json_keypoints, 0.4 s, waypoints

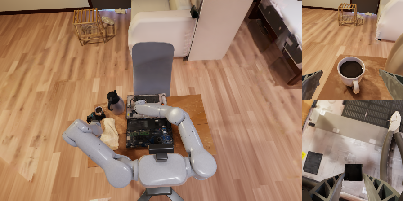R 516 127 55, 34 9 -94, 27 -96 0, 26. L 490 475 119, 84 19 -50, 23 -97 2, 82. Camera -90 40 1285, 50 -1 -87, -6 -100 -2
{"right": {"points": [475.3, 115.7, 167.2, 509.5, 148.9, 54.6, 521.7, 104.4, 54.7]}, "left": {"points": [389.1, 451.6, 179.2, 502.0, 425.6, 119.5, 478.1, 524.4, 117.9]}}

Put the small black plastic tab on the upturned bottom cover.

{"right": {"points": [473.9, 117.3, 133.3, 511.6, 137.5, 20.7, 516.9, 118.2, 20.8]}, "left": {"points": [389.2, 451.5, 179.4, 502.1, 425.2, 119.6, 478.0, 524.9, 117.9]}}
